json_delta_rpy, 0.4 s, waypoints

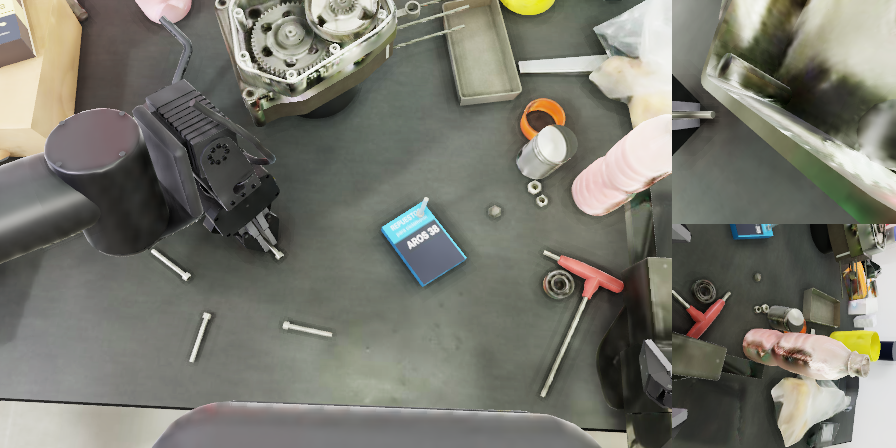R 256 -322 143, 78 24 -58, 28 -96 -3, 107. L 357 114 18, -22 -23 -95, 71 -70 1, 6. Camera 148 14 778, 29 2 -96, 5 -100 0

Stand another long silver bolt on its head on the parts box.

{"left": {"position": {"x": 0.3, "y": 0.1, "z": 10.7}, "rotation": {"roll": 0.0, "pitch": 0.0, "yaw": 0.1}, "grip": 0.00}}
